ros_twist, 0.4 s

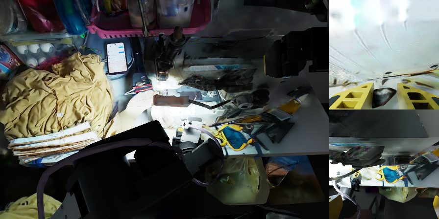R 277 -271 396, 48 0 -88, 1 -100 0, 94. L 303 -112 43, 86 -13 -50, -15 -99 0, 23. Camera 49 -2 649, 49 -5 -87, -6 -100 3

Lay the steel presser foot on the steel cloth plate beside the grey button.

right_twist: {linear: {x: 0.000, y: 0.000, z: 0.000}, angular: {x: 0.00, y: 0.00, z: 0.00}}
right_gripper: {position: 0.094}
left_twist: {linear: {x: 0.000, y: 0.001, z: -0.002}, angular: {x: -0.01, y: 0.00, z: 0.00}}
left_gripper: {position: 0.018}
